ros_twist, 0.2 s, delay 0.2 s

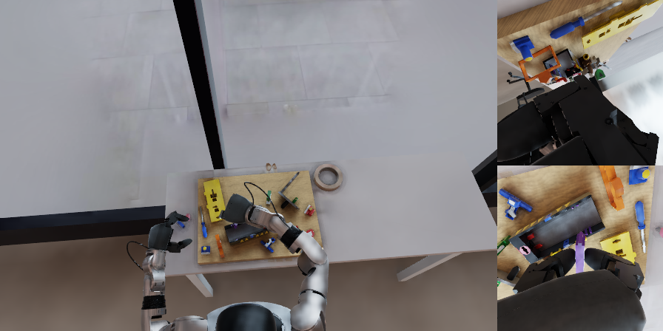R 345 29 141, 14 2 -99, 17 98 4, 10, tips -10 69 124, -10 86 122, -47 34 57. L 309 188 155, 27 -88 -38, 90 9 42, 54, tips 30 45 121, 32 108 127, 51 33 44. Camera -41 -21 1173, 49 0 -87, -3 -100 -2

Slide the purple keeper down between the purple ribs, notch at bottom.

right_twist: {linear: {x: -0.004, y: 0.018, z: -0.023}, angular: {x: -0.01, y: 0.00, z: 0.14}}
right_gripper: {position: 0.000}
right_thumb: {thumb_x: 0.000, thumb_y: 0.000, thumb_z: 0.000}
right_index: {index_x: 0.000, index_y: 0.000, index_z: 0.000}
right_middle: {middle_x: 0.000, middle_y: 0.000, middle_z: 0.000}
left_twist: {linear: {x: 0.000, y: 0.000, z: 0.000}, angular: {x: 0.00, y: 0.00, z: 0.00}}
left_gripper: {position: 0.060}
left_thumb: {thumb_x: 0.000, thumb_y: 0.000, thumb_z: 0.000}
left_index: {index_x: 0.000, index_y: 0.000, index_z: 0.000}
left_middle: {middle_x: 0.000, middle_y: 0.000, middle_z: 0.000}
